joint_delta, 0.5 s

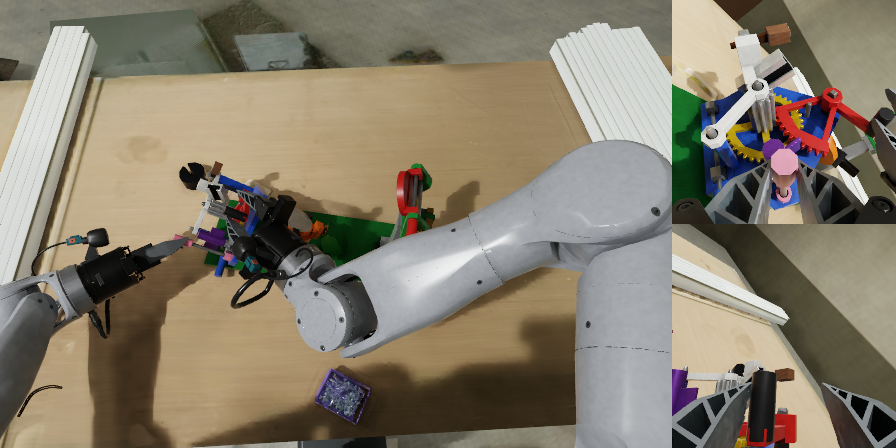R joints 4 -74 -35 -116 67 9 -63, 424 155 205, 77 61 -16, 54 -51 67, 43. L joints -76 29 92 -87 -86 37 -50, 402 260 121, 51 -84 -19, -36 -41 83, 14. Camera 101 15 757, 46 -2 -89, -5 -100 0

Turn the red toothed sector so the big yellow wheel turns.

R493492499502499501490498 L497500502501500503499524
